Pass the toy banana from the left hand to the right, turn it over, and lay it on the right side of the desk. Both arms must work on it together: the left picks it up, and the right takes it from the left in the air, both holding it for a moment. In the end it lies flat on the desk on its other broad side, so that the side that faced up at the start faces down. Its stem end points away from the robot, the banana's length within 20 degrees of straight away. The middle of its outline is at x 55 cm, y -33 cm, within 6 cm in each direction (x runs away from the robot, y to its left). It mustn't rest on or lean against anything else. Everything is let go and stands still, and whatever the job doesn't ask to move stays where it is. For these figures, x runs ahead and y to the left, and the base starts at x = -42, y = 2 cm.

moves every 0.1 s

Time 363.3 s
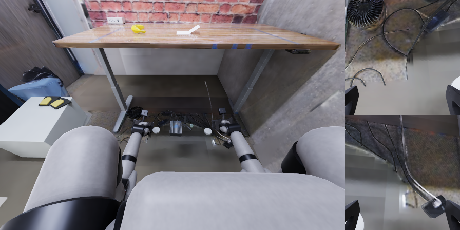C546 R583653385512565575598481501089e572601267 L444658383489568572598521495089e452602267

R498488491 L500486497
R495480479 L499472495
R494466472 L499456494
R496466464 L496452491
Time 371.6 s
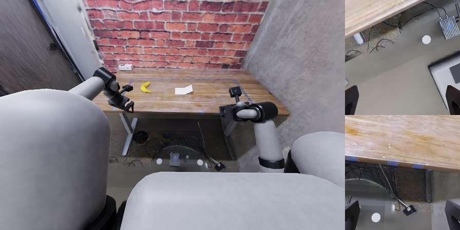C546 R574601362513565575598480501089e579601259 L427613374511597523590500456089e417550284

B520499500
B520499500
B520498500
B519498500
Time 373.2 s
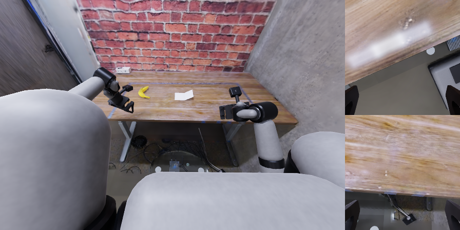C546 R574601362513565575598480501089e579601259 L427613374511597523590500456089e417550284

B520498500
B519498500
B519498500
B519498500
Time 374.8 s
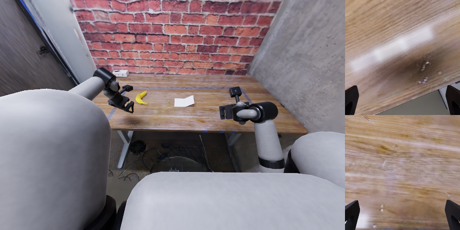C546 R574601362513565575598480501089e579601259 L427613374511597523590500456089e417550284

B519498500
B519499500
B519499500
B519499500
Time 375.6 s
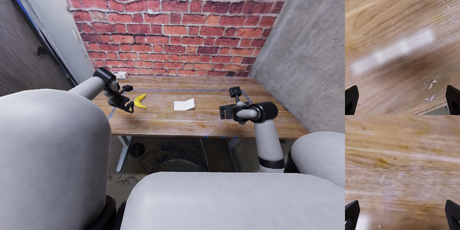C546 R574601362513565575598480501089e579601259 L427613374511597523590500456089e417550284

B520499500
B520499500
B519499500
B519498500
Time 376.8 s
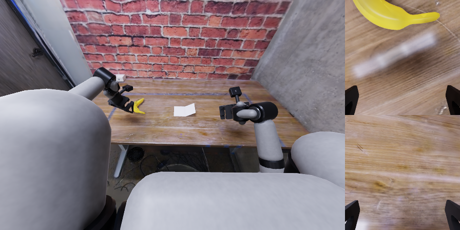C546 R574601362513565575598480501089e579601259 L427613374511597523590500456089e417550284

B519498500
B519498500
B520499500
B520499500
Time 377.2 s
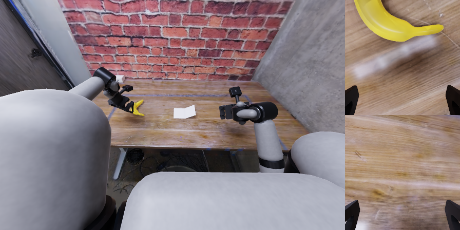C546 R574601362513565575598480501089e579601259 L427613374511597523590500456089e417550284

B520499500
B519499500
B519498500
B519498500
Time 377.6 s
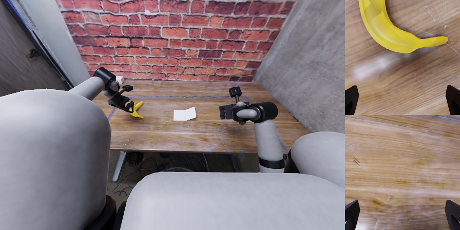C546 R574601362513565575598480501089e579601259 L427613374511597523590500456089e417550284

B519498500
B520498500
B520498500
B520499500
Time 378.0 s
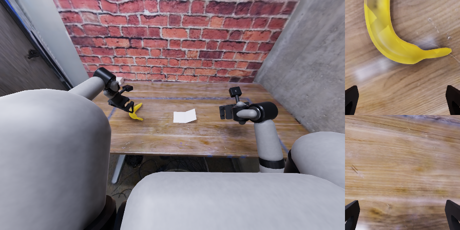C546 R574601362513565575598480501089e579601259 L427613374511597523590500456089e417550284

B519499500
B519499500
B519498500
B519498500
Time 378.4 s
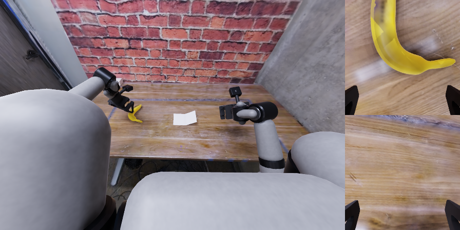C546 R574601362513565575598480501089e579601259 L427613374511597523590500456089e417550284

B519498500
B519498500
B519499500
B520499500
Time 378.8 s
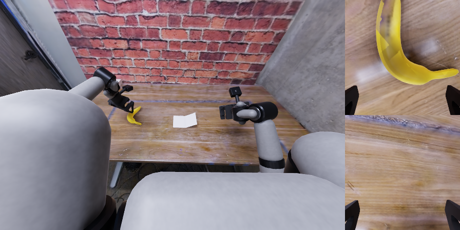C546 R574601362513565575598480501089e579601259 L427613374511597523590500456089e417550284

B520499500
B520498500
B520498500
B519498500
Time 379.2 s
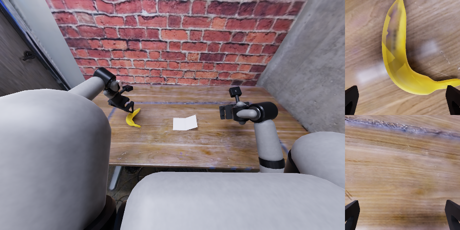C546 R574601362513565575598480501089e579601259 L427613374511597523590500456089e417550284

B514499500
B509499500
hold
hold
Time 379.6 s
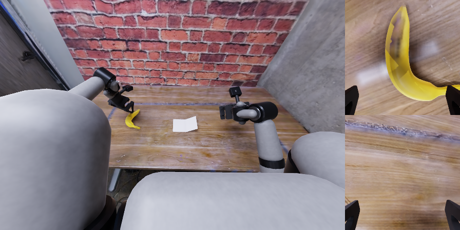C546 R574601362513565575598480501089e579601259 L427613374511597523590500456089e417550285

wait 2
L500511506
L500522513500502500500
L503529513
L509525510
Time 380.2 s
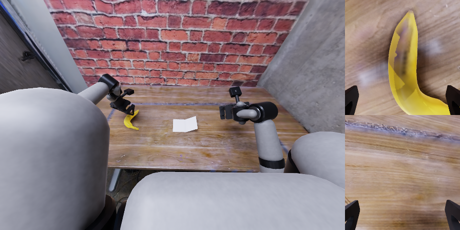C546 R574601362513565575598480501089e579601259 L426621378510597523589501455089e420552288

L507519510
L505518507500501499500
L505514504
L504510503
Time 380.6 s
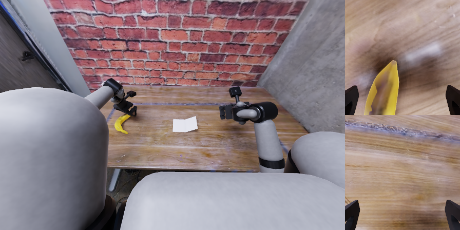C546 R574601362513565575598480501089e579601259 L427627381511596524589501455089e424555290

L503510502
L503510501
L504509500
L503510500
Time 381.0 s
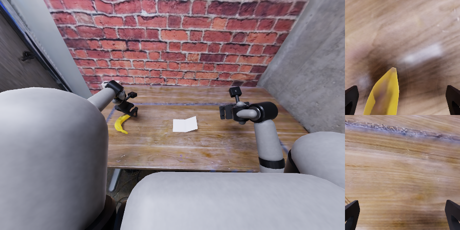C546 R574601362513565575598480501089e579601259 L427630382511596524589501455089e425556291

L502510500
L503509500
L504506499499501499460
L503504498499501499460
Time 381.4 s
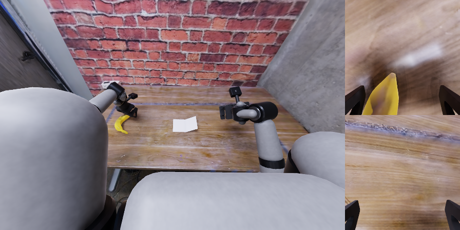C546 R574601362513565575598480501089e579601259 L428632382511596524589501454065e426557292

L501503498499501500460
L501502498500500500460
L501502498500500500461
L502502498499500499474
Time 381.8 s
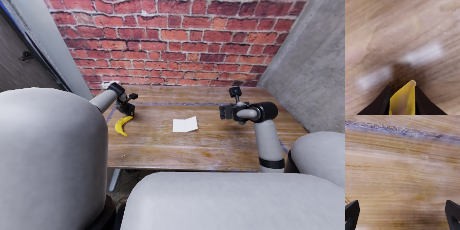C546 R574601362513565575598480501089e579601259 L428632382511596524589501454024e426557292

L501502498499500499477
L500501499500500500477
L500501499500500500477
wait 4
L500501499499500500533
L500501499499500500533
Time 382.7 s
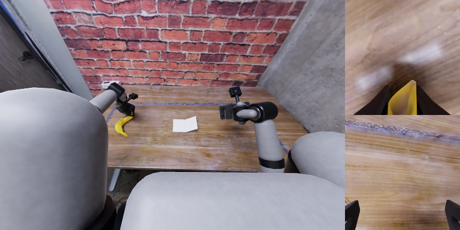C546 R574601362513565575598480501089e579601259 L428633382512597523589501454037e426558292

L500500499500500500528
L500496502501500500508
L500494503
L501494503
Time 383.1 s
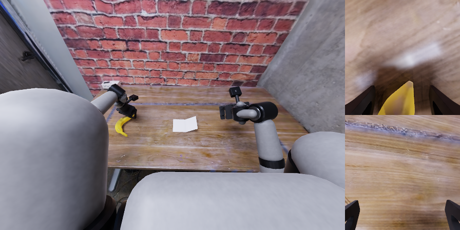C546 R574601362513565575598480501089e579601259 L429634381512597523589500454055e426558291

L501495503
L497485497500505500535
L492474492500509500535
L479466483501511501522
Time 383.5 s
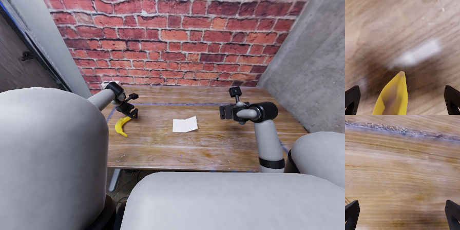C546 R574601362513565575598480501089e579601259 L428628379515597522584499446087e422554289

L469465476501512501500
L473477478499509501500
L481489486499504502500
L493495493500503501500
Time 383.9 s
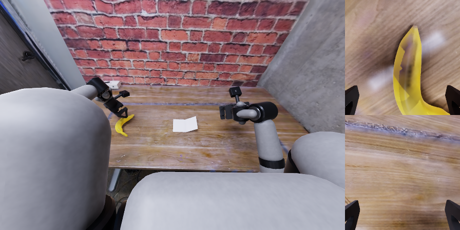C546 R574601362513565575598480501089e579601259 L419620373515597521578501437089e414545281

L498497494499504499500
L496498493499503499500
L492497493499502501500
L493495494500503501500
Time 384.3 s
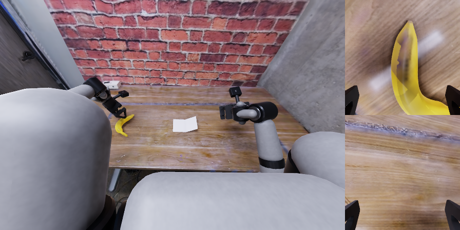C546 R574601362513565575598480501089e579601259 L418619371517597519576500435089e413543280

L497498495
L498498498
hold
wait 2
L502509499500499500500
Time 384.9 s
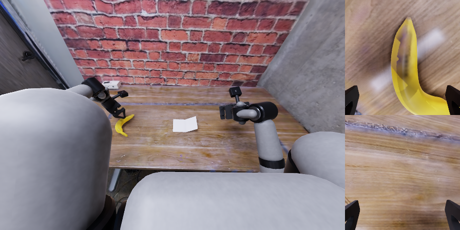C546 R574601362513565575598480501089e579601259 L417618370517597519575500434089e413543279

L503517500500498500500
L503523500500497500500
L503523501
L500518502500497500500
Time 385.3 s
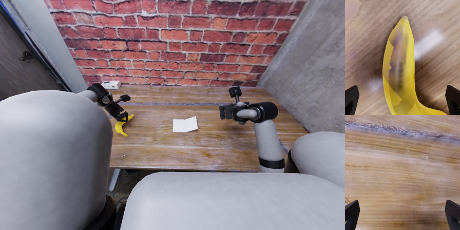C546 R574601362513565575598480501089e579601259 L419626370517597519576499435089e414547280

L499513503
L499509503
L499508502
L498508503
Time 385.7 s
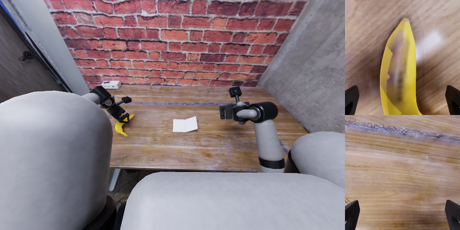C546 R574601362513565575598480501089e579601259 L420629370517597519577499436089e415550281

L498508503
L499509502
L499509502
L498506502500499500460
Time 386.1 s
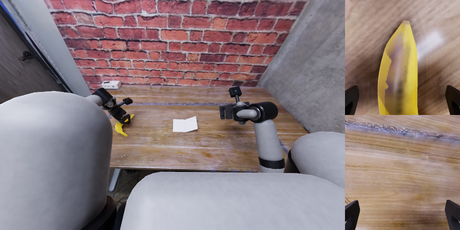C546 R574601362513565575598480501089e579601259 L420633371517597519577499436075e416551282

L497503501500499500460
L497500501501499501460
L497500501501500501460
L498500500500500501461
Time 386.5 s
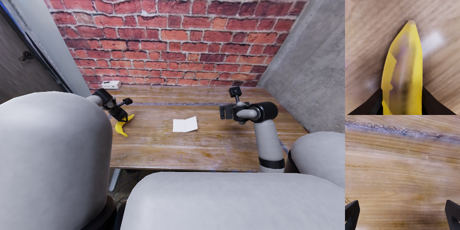C546 R574601362513565575598480501089e579601259 L420633371517597519577500436034e416552282

L499501500500500500467
L498500500500499500467
L498500500500499500467
hold
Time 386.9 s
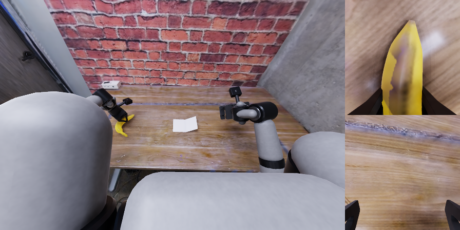C546 R574601362513565575598480501089e579601259 L420633371517597520577500436034e416552282

hold
hold
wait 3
R497495500500495503500 L503486499
R494490500500491506500 L505472498
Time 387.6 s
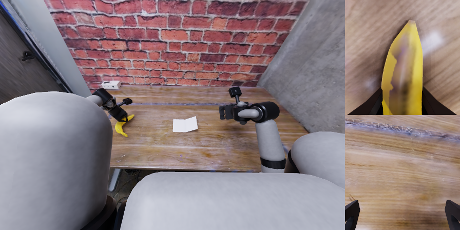C546 R573601361507566574599484505089e581600259 L421631371517597519578498437034e415551281

R493489499500489506500 L513461499503504498490
R489490500500489506500 L514457500506506496490
R489492499500490505500 L514464497506506495490
R487492499500489506500 L515468496507507494490
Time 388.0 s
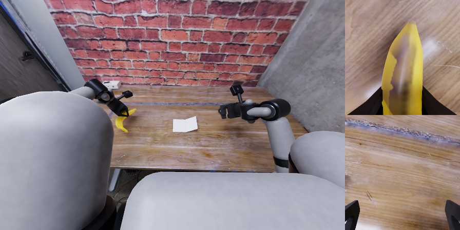C546 R568598361490567574598493519089e589596258 L427617370526594523573497431034e411544277

R486492499499488507500 L521471493508508492490
R488493499500490506500 L521476492507507493490
R487493499500490506500 L521478492507507493490
R486495498499489506500 L524477492508509492490
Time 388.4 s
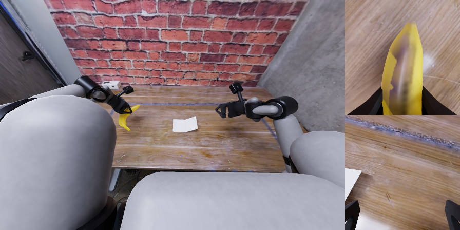C546 R563596360473565571594502534089e594592257 L437608367540587529564496423034e407538270

R488496498499490506500 L522479493507508493490
R488495499500490506500 L522481492507507493490
R486495499500489507500 L527480492509508491490
R489497498499490505500e521479498 L524483492507508493490
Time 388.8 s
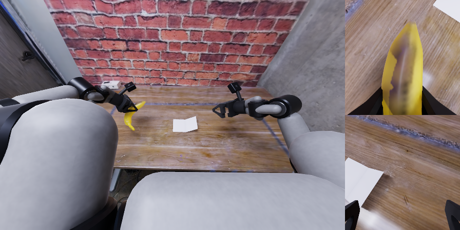C546 R557594359457562565587511547089e599588256 L447600364554578533555497416034e406533266

R488496498499490506500e522477498 L522485492507508493490
R486496498499488506500 L528482491508509491490
R488497498499490505500 L525486492506507493490
R488497498499490506500 L524487492507507492490
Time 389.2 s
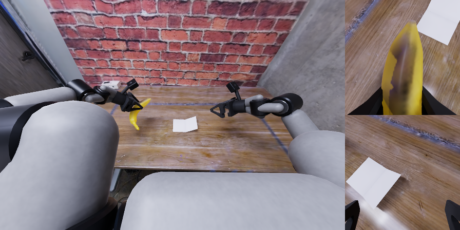C546 R552593358443559557579519559089e605581256 L457594362565568534545501411034e405530263

R484496498500488508500 L529486490508510490490
R488497498500491505500 L524490490505508493490
R489497498499491505500e510484504 L524489491506508492490
R484495498499487507500e510481506 L531486489509510489490
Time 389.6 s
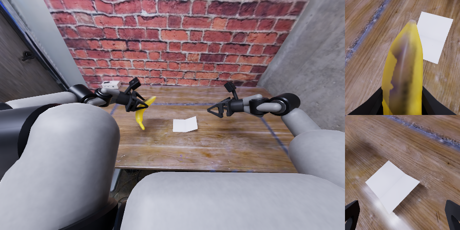C546 R546592357429553547567527570089e608577257 L466589360576555533535507407034e405530263

R490496498500491505500 L524491489505508492490
R490495499500491505500 L523493489505508492490
R485497498499487508500 L530487490508510489490
R482497498499485509500 L535487488510513487490
